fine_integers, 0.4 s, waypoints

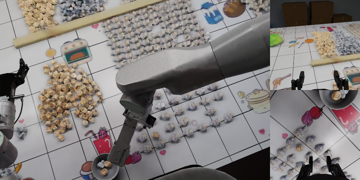R 304 -81 68, -1 0 -100, 70 71 0, 33. L 563 210 155, 95 -18 -27, -18 -98 1, 70. Camera 110 7 877, 34 -13 -93, -36 -93 0
30426,-8084,6798,-11893,-28986,1,3275,56285,20999,15520,24039,-2046,18196,7000

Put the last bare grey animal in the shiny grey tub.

38335,-21390,4740,-12097,-28993,15,3428,56285,20999,15520,24039,-2046,18196,7000
